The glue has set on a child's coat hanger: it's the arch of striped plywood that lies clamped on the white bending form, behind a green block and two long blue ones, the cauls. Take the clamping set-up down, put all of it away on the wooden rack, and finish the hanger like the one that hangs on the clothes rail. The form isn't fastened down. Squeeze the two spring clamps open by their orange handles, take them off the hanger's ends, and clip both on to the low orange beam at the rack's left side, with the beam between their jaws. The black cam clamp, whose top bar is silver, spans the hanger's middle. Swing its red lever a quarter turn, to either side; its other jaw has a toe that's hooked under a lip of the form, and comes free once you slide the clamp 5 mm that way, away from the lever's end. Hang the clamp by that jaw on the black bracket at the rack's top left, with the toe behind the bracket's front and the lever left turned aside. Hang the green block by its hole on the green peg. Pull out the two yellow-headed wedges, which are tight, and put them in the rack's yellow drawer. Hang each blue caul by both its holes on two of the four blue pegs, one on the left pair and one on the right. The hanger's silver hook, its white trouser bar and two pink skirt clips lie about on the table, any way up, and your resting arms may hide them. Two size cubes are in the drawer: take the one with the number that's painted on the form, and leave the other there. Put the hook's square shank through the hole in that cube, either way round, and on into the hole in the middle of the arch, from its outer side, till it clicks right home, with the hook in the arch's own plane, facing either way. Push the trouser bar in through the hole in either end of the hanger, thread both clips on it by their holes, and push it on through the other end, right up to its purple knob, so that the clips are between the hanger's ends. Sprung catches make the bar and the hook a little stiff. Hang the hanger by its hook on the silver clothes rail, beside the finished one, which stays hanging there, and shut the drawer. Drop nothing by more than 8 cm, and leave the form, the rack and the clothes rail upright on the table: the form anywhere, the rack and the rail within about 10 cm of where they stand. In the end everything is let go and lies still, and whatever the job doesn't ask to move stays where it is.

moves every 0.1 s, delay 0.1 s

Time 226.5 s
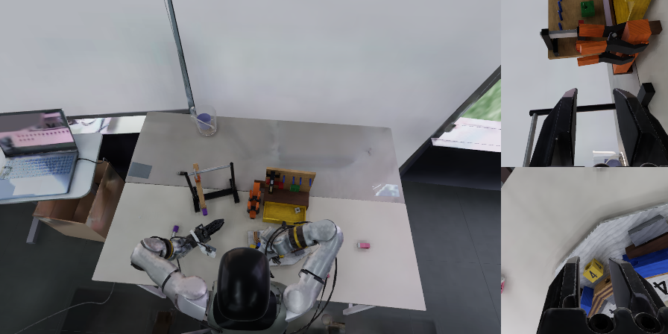C559 R515771317513598488426518565021e548700319 L471760351581500558495600507026e422717309

R492499495493477503500
R492499495493477502500
R492499495493477502500
R492500494493477502500
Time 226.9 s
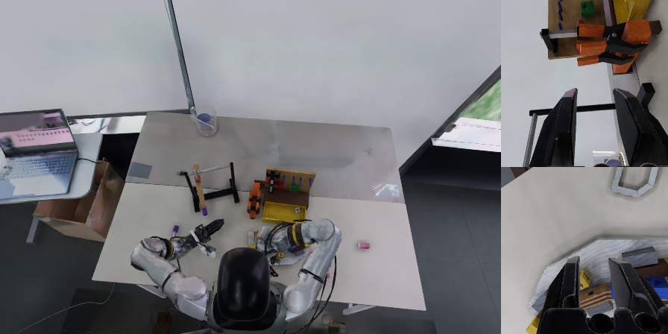C559 R512770315513598483410519540021e546700320 L471760351581500558495600507026e422717309

R492500495493477502500
R492501494493477503500
R492501495493477503500
R492502495493477503500
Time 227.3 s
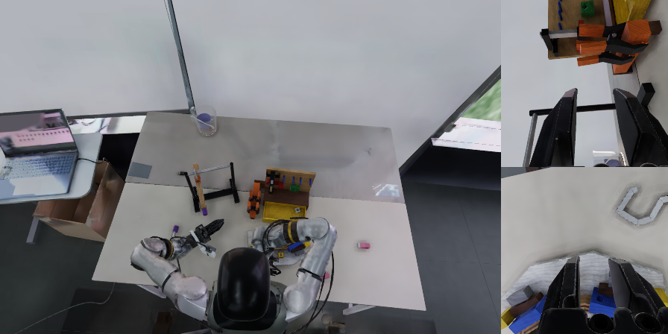C559 R510770312515596478403518512021e543702322 L471760351581500558495600507026e422717309

R491502495493477502500
R491502495493477502500
R491502495493478503500
R492503495493478503500
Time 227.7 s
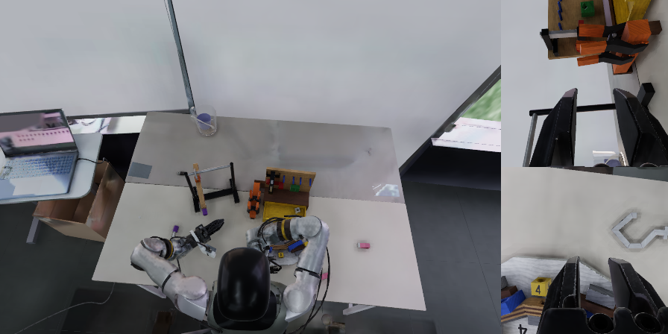C559 R507771310519595475403515483021e538705323 L471760351581500558495600507026e422717309

R492503495493478503500
R492504495493477503500
R492504495493477503500
R492504496493479502500
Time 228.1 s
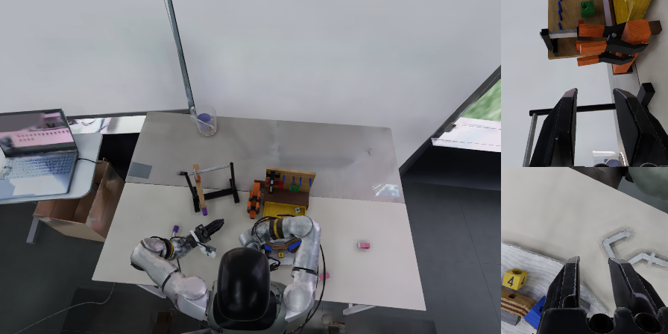C559 R505773308524593472411509456021e533708325 L471760351581500558495600507026e422717309

R493503496494482502500
R494503497495486502500e483502501
R494503497495486502500e483501500
R495503497495485501500
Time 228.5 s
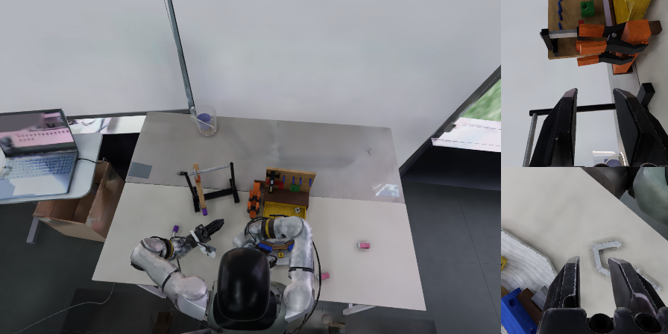C559 R502774306527592472422504437021e527711325 L471760351581500558495600507026e422717309

R496503497495486501500
R497502498497492501500
R498501499498497501500
hold
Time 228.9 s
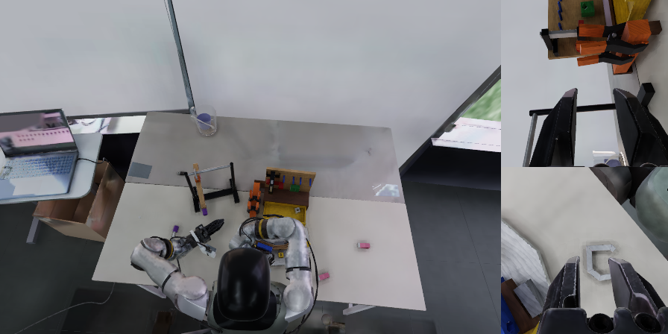C559 R502775306530591472430501428021e524711325 L471760351581500558495600507026e422717309

hold
hold
hold
hold
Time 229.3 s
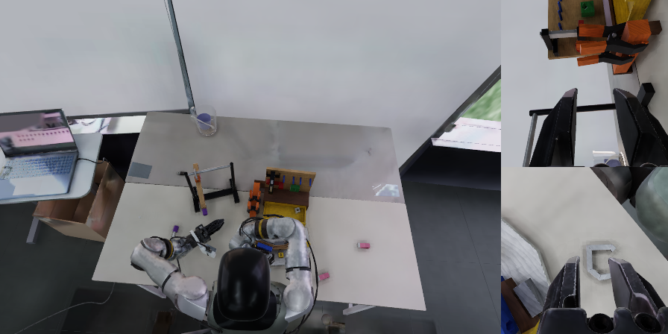C559 R502775306530591472430500428021e523712325 L471760351581500558495600507026e422717309

hold
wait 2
R501509500
R502517500
R502518502
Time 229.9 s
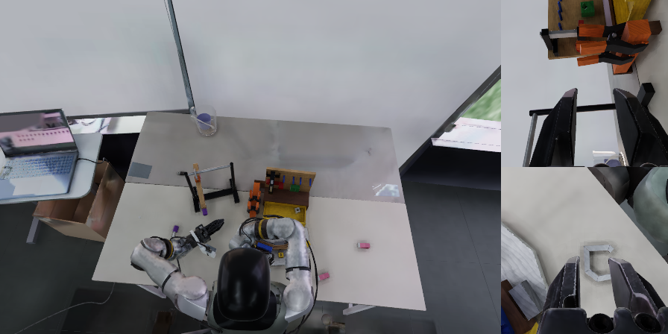C559 R501777305529591470430499429021e523714325 L471760351581500558495600507026e422717309

R502516504
R502514503
R502513503
R502508503
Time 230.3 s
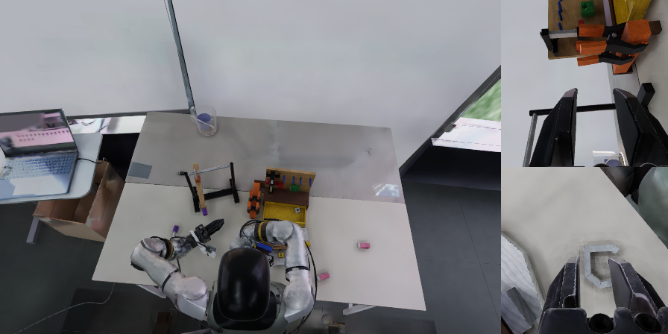C559 R501782305529591470430499429021e523718324 L471760351581500558495600507026e422717309

R502507502
R502507501
R502509501
R502509502
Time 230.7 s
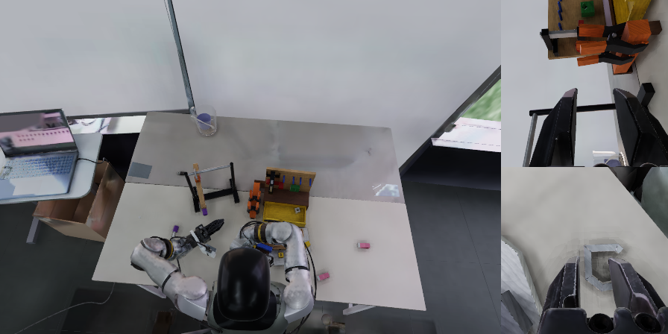C559 R501785305529591471430499429021e523720324 L471760351581500558495600507026e422717309

R502508502
R502504502
R502503501
R502503501
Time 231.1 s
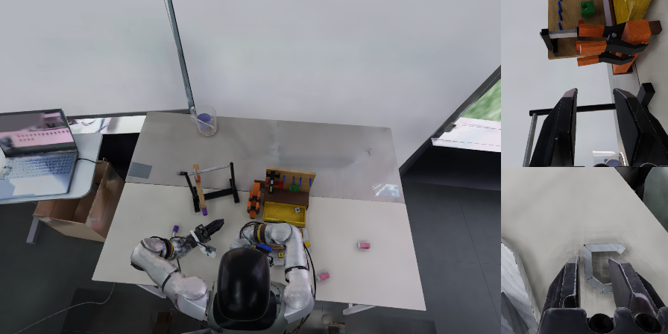C559 R501786305529591470430498428021e522721324 L471760351581500558495600507026e422717309

R502503501
R502503501
R502503501
R502503501
R502503501
R502503501501501499480
R502503501501501499480
R504503503502500498493
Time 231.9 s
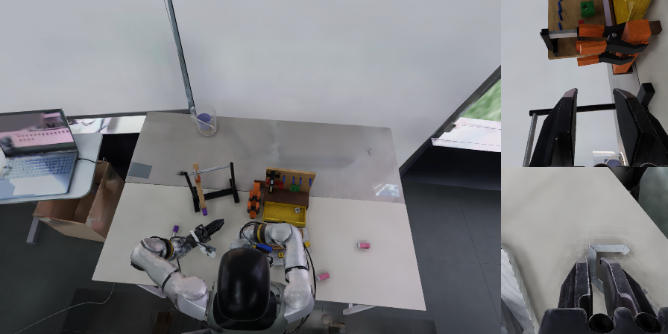C559 R500786304527591469430496429006e522721324 L471760351581500558495600507026e422717309

R504503503502500498500
R504503503502500498500
R504503503502500498500
R504503503502500498496
R504503503503501498496
R504503503502501498496
R504503503502500498496
R505503503
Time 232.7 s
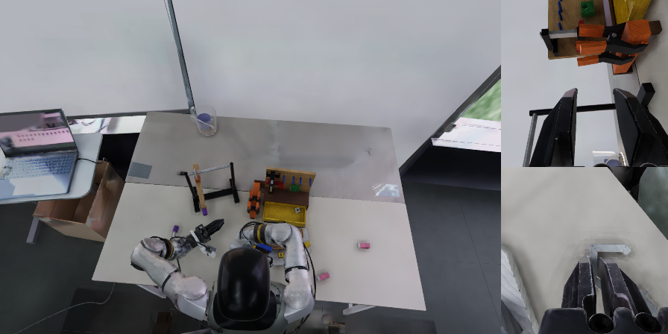C559 R500786304527591469430497429005e522721324 L471760351581500558495600507026e422717309

R505503503502500498496
R504491503502501498496
R504480503502501498496
R507475501500507500496
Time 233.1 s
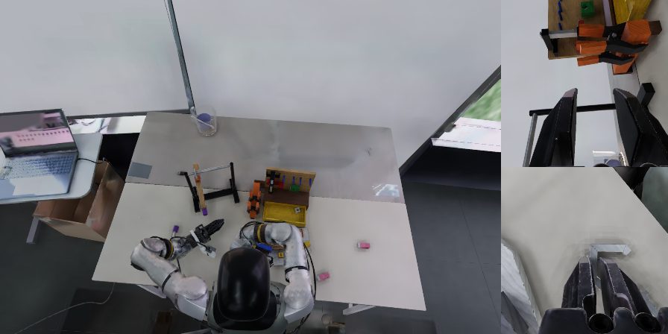C559 R501783306528591471429500429005e524719324 L471760351581500558495600507026e422717309

R509478498498513501496
R511486499498519502496 L509502500492499501474
R509491499498520502496 L518505499483498502474
R510495500499522502496 L524506499478497502487
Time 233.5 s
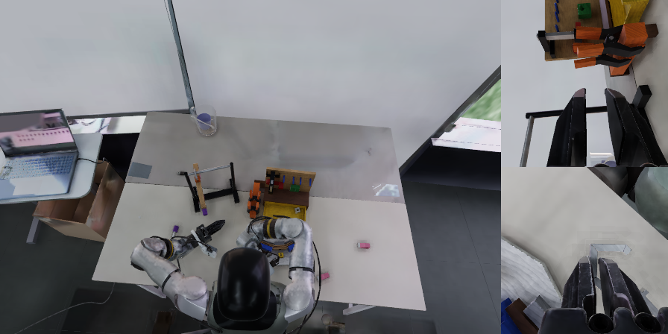C559 R505777307521591465417498445005e532713325 L474761351581506558493600499000e422716310

R510496500498522502496 L525508499476497502500
R511497500498522502496 L526508499476497502500
R511497500498522502496 L527507498476497502500
R512497500499522501496 L527506498476497502500
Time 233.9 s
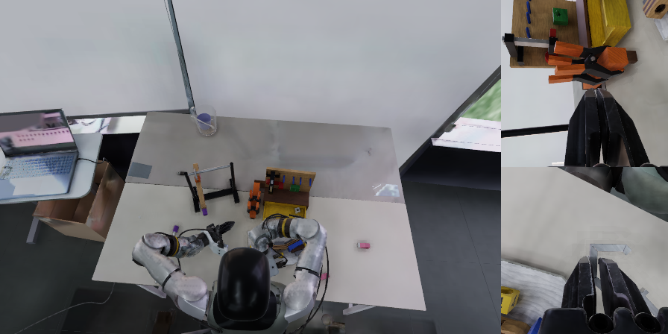C559 R509776308508591460405495470005e542711322 L483764351579526556489595471000e425713313

R512497500499523501496 L527506499476497502500
R512497500499523501496 L526506500476497503500
R511498500498522501496 L526505500476496503500e511501510
R511498500498522500496 L526505500477496502500e512502510
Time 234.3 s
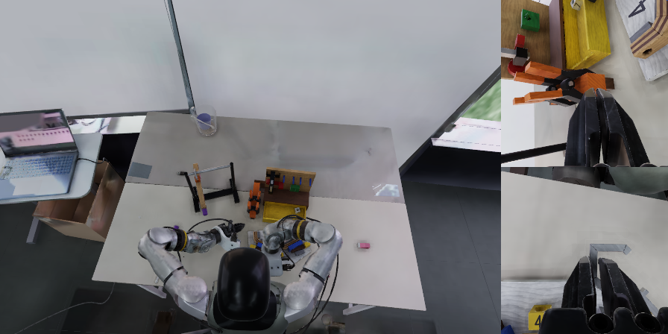C559 R513775309495591459400494498005e552709318 L492768350575546547485582444000e429712317

R512498500499522500496 L527503501477496501500
R512497500499523499496 L527503502477497502500
R512497500499523499496 L525502504478496503500
R512497500499523499496 L525502503478496502500
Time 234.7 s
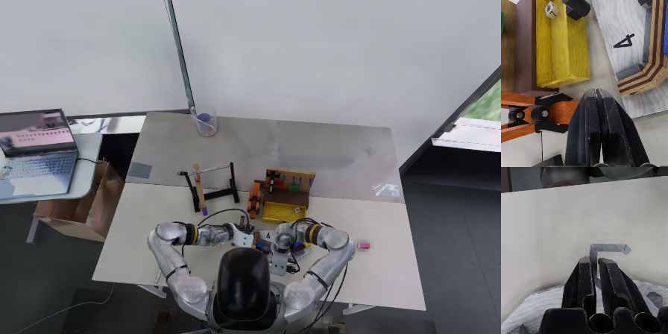C559 R517773310484591462404494526005e559706312 L501771348571561534484561423000e435713321

R513498500499523499496 L525502503478496502500
R512498500499522498496 L526501504477496502500
R512498501499522498496 L526500505478495502500
R508499500499514498496e510501486 L517497506486496501500
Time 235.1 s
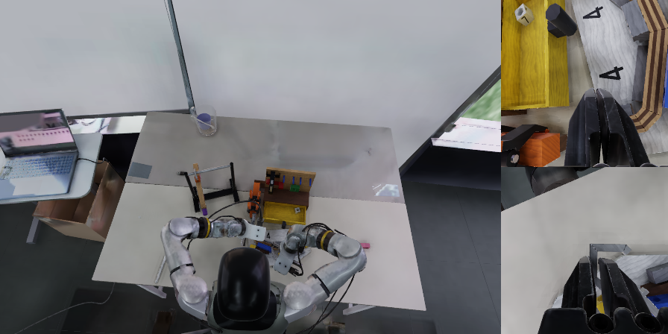C559 R522772311476591467415496552005e564705305 L510775346567572516484536408000e444714325

R507499500499513499496e509501487 L515496506488496500500
R506498501499513499496 L516497505488497500500
R508496503500514498496 L519497504487497500500
R505498500500509499496 L511495506492497500500
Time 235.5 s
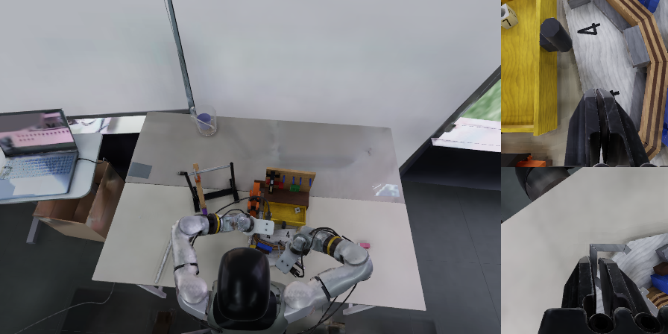C559 R525772312472592471425498566005e567704301 L516776346565576505486518403000e451715326

R502499499500504499496 L509495506494497500500
L510495505494498500500
L512495504494499499500
L510495506494498499500e510505500
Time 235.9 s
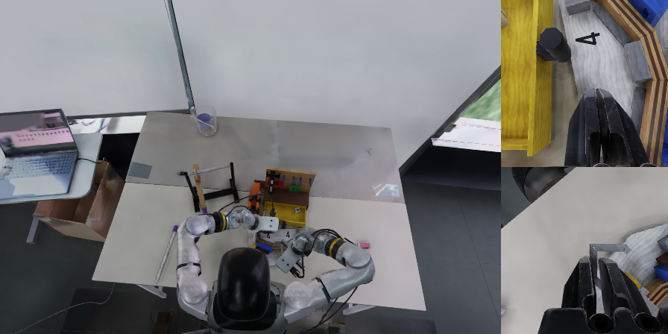C559 R525772312472592472426498568005e568703300 L518777346564577499487510401000e455717327

L510495505494498499500
L510496504493498500500
L507495505496499500500
L504495505
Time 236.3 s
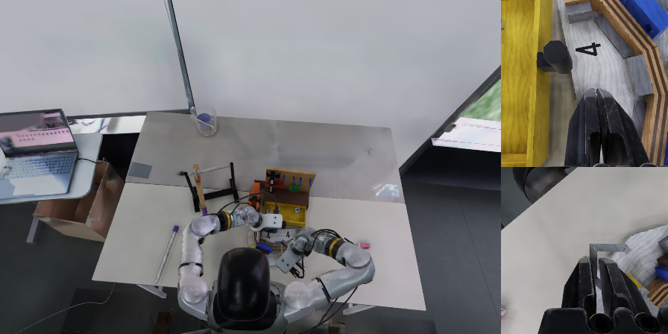C559 R525772311472592472426499568005e568703300 L521777346563577494488503401000e457718327

L503494504
L504494502
L504495502
L503496502
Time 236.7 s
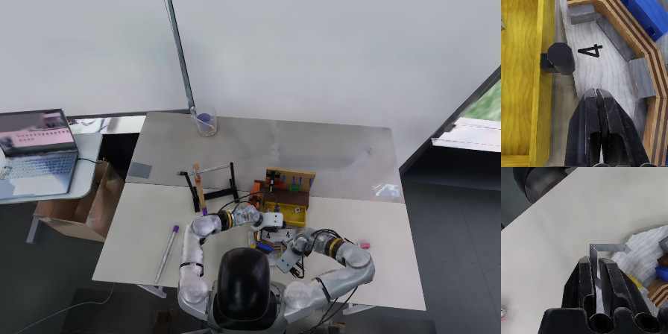C559 R525772311472592472426499568005e568703300 L521777346563577494488502401000e458718327

L502497502
L501497501
hold
hold
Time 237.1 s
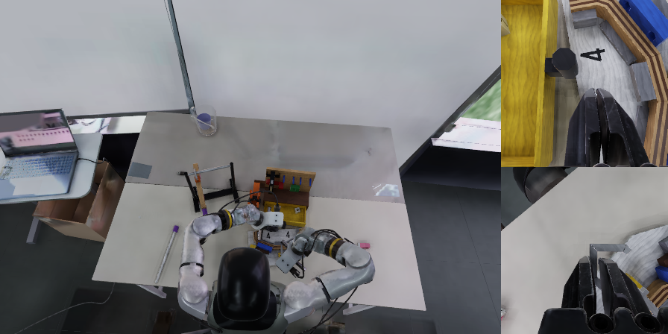C559 R525772311472592472426499568005e568703300 L521776347564577495489503401000e459719327

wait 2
L500509500500499500500
L500518500
L500520501
L499518502501499500500
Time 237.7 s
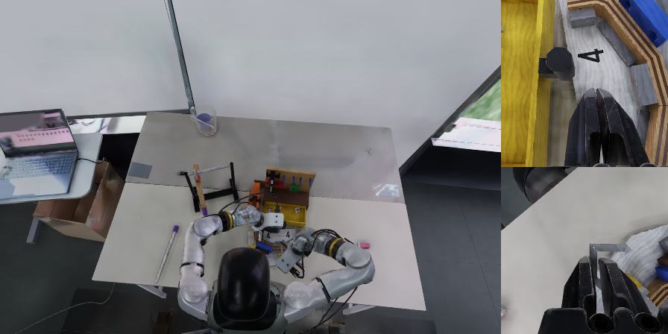C559 R525772311472592472426499568005e568703300 L522780346565576494490502401000e459721326

L496517501501500501500
L494517499500500503500
L492516498499500504500
L491515497499500505500
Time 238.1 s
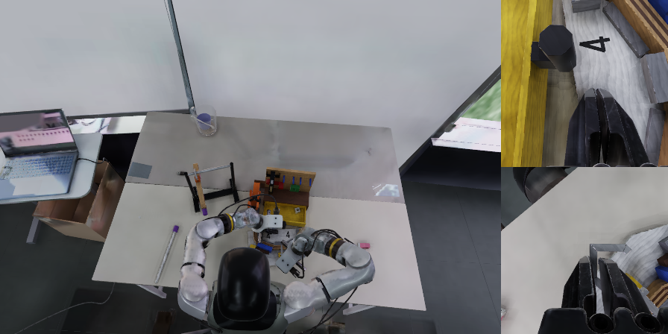C559 R525772311472592472426499568005e568703300 L522783347565576495490502400000e460723326

L490516496499500506500
L490516496499500506500
L489518495498499507500
L488520495498499507500
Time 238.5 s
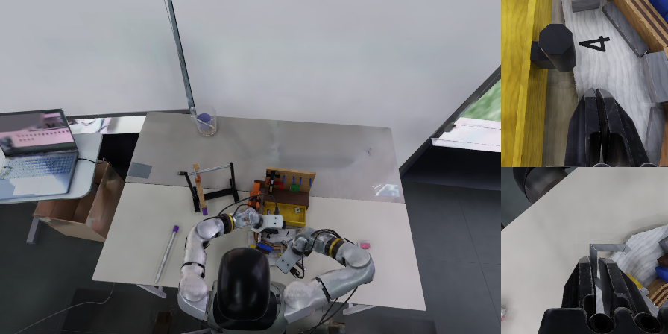C559 R525772311472592472426499568005e568703300 L522783347565576494490501401000e460724326

L486522495498499508500
L484524494498499509500
L484524494498498509500
L484524494498498509500
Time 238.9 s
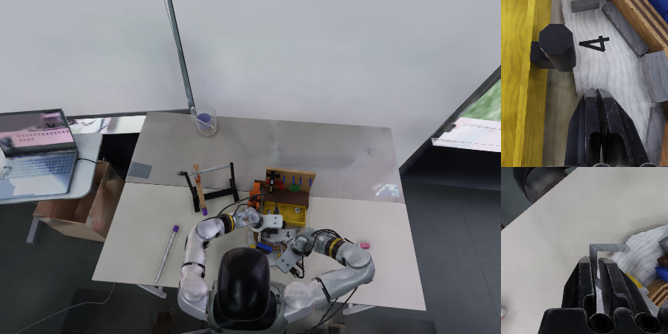C559 R525772311472592472426499568005e568703299 L522783347565576494489501401000e461724326

L484524494498498509500
L484524494498498509500
L484524494498498509500
L484524494498498509500
L484524494498498509500
L484524494498498509500
L484524494498498509500
R501503491 L484524494498498509500
R502506483500498500496 L485524494498498509500
R503509477 L484524494498498509500
R502510475500497500496 L484524494498498509500
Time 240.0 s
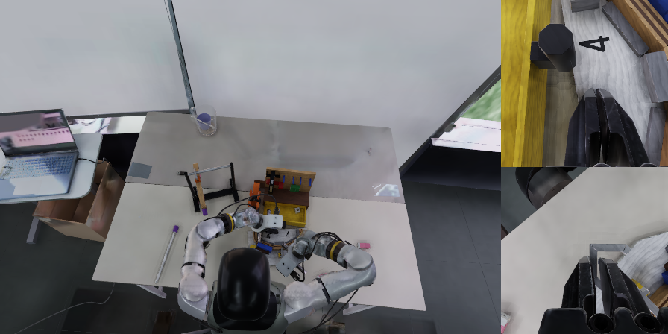C559 R525773307472592471426498567005e569703297 L522783347565576494489501401000e461724326

R502511476500497500496 L484524494498498509500
R502511478501497499496 L484524494498498509500
R502509484 L485524494498498509500
R501510490 L484524494498498509500
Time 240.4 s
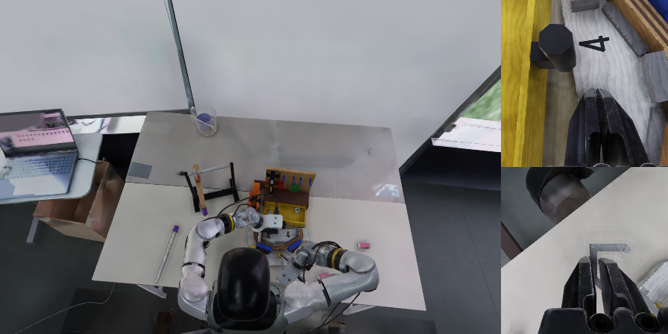C559 R526776300473592472425498566005e570704295 L522783347565576494489501401000e461724326

R501511495 L484524494498498509500
R501511496 L484524494498498509500
R502511497 L484524494498498509500
R501508497 L484524494498498509500
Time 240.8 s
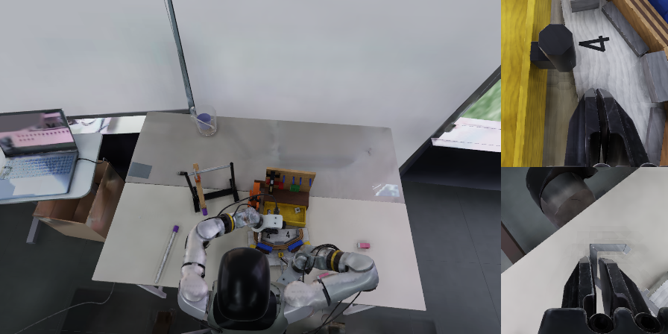C559 R526779299473592472425498566005e570705296 L522783347565576494489501401000e461724326

R501506500 L485524494498498509500
R501505503 L484524494498498509500
R501505504 L484524494498498509500
R500503502 L484524494498498508500
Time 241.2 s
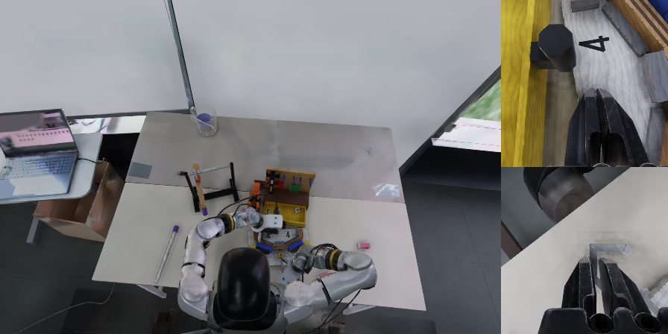C559 R526781301474593473424498565005e569706297 L522783347565576494489501401000e461724326

L484524494498498509500
R499501498 L485524494498498509500
R499501497 L484524494498498509500
R499501497 L484524494498498509500
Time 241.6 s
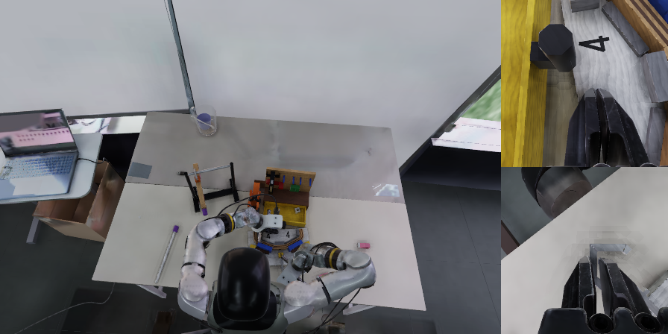C559 R526781301474592472424498565005e569707298 L522783347565576494489501401000e461724326

R499500498 L484524494498498508500
L484524494498498508500
L485524494498498509500
L485524494498498509500
R499500502 L484524494498498509500
R499500506 L484524494498498509500
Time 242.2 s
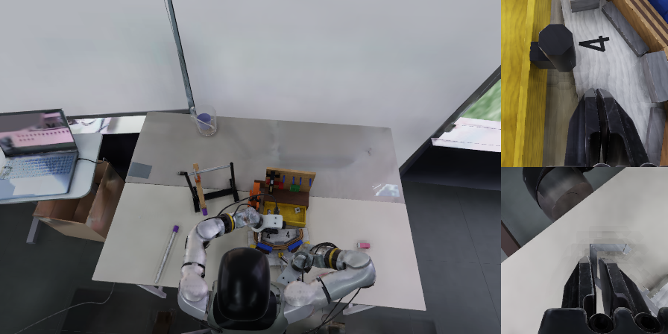C559 R526781301474592472424498565005e569707298 L522783347565576494489501401000e461724326

R500500507 L484524494498498509500
R501500509 L484524494498498509500
R500499510 L484524494498498509500
R500499510 L484524494498498509500
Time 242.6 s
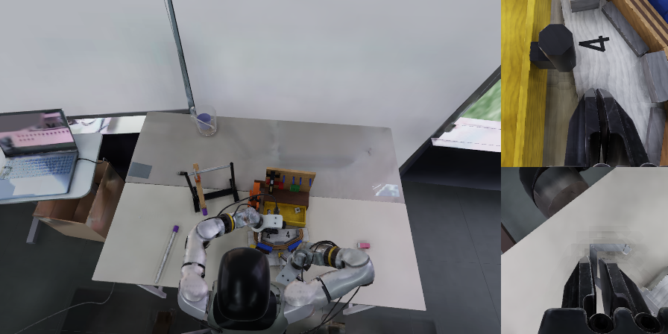C559 R525781303473592471424498565005e568707300 L522783347565576494489501401000e461724326

R500499510 L484524494498498509500
R500499510 L484524494498498509500
R500499510 L484524494498498509500
R501499510 L484524494498498509500
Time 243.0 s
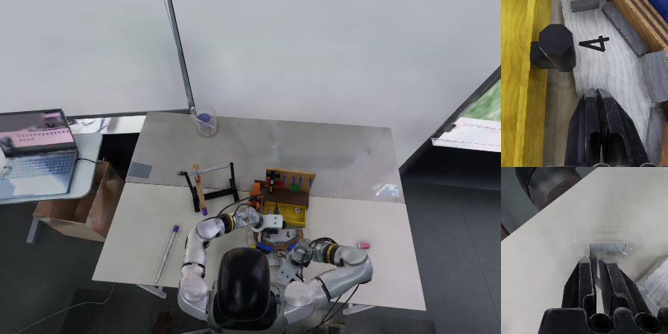C559 R525781306473592471424498565005e568708301 L522783347565576494489501401000e461724326

R500499511 L484524494498498509500
R500499511 L484524494498498509500
R500499511 L484524494498498509500
R500498511 L484524494498498509500
